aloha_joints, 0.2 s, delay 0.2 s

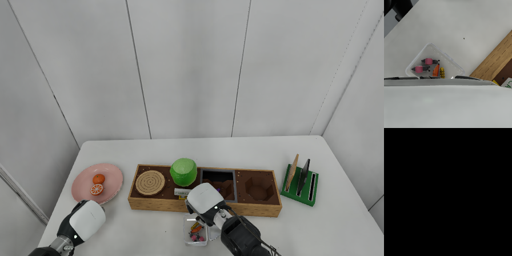R joints -21 -2 31 -30 -83 5 68, 388 24 99, -5 35 -93, 75 63 19, 17, tips -58 134 172, -53 173 165, -41 122 106, -58 127 97, -85 124 93. L joints 3 72 -27 -27 86 3 -12, 390 382 102, 55 52 -66, 69 -73 1, 57, tips -4 114 189, -5 191 182, 5 124 115, 24 129 113, 45 130 116. Camera 13 36 834, 74 -1 -68, -2 -100 -1
[0.050, 1.249, -0.467, -0.480, 1.509, 0.058, -0.208, 0.60, -0.004, 0.114, 0.189, -0.005, 0.191, 0.182, 0.005, 0.124, 0.115, 0.024, 0.129, 0.113, 0.045, 0.130, 0.116, -0.361, -0.026, 0.537, -0.528, -1.456, 0.091, 1.191, 0.18, -0.058, 0.134, 0.172, -0.053, 0.173, 0.165, -0.041, 0.122, 0.106, -0.058, 0.127, 0.097, -0.085, 0.124, 0.093]

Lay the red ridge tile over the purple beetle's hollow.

[0.033, 1.309, -0.433, -0.534, 1.458, 0.050, -0.248, 0.12, -0.004, 0.114, 0.189, -0.005, 0.191, 0.182, 0.005, 0.124, 0.115, 0.024, 0.129, 0.113, 0.045, 0.130, 0.116, -0.356, -0.025, 0.534, -0.529, -1.455, 0.092, 1.197, 0.24, -0.058, 0.134, 0.172, -0.053, 0.173, 0.165, -0.041, 0.122, 0.106, -0.058, 0.127, 0.097, -0.085, 0.124, 0.093]
